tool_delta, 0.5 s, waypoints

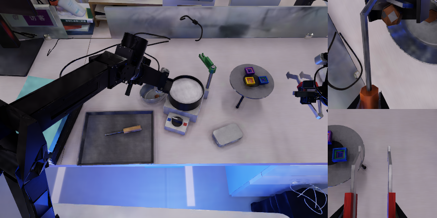R 407 513 368, 0 73 68, 100 -1 1, 44. L -73 580 498, 15 75 65, -37 65 -67, 16. Camera 722, 0 86 51, 100 0 0

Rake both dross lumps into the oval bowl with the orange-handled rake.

R500500500500500500498 L486499498500499500484
